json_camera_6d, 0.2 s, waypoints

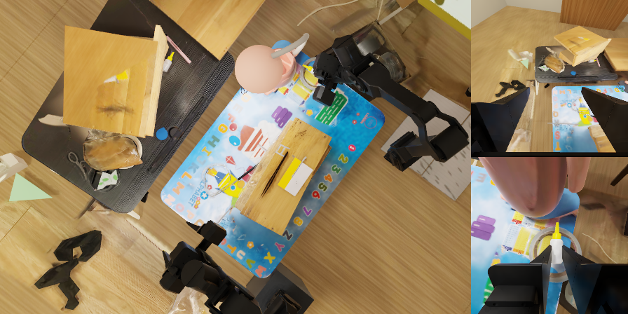R 241 -249 1455, -49 -17 86, 37 -93 2, 13. L -138 199 1197, -59 -47 66, 63 -78 1, 86. Camera 1485, 0 -4 -100
{"right": {"position": [0.241, -0.249, 1.455], "rotation": [-0.792, -0.329, -0.515, 0.371, -0.928, 0.022], "gripper": 0.013}, "left": {"position": [-0.138, 0.199, 1.197], "rotation": [-0.508, -0.419, -0.752, 0.629, -0.777, 0.008], "gripper": 0.086}}

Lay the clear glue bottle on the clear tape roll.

{"right": {"position": [0.242, -0.249, 1.460], "rotation": [-0.791, -0.332, -0.514, 0.376, -0.926, 0.021], "gripper": 0.008}, "left": {"position": [-0.138, 0.199, 1.197], "rotation": [-0.508, -0.419, -0.753, 0.629, -0.777, 0.008], "gripper": 0.086}}
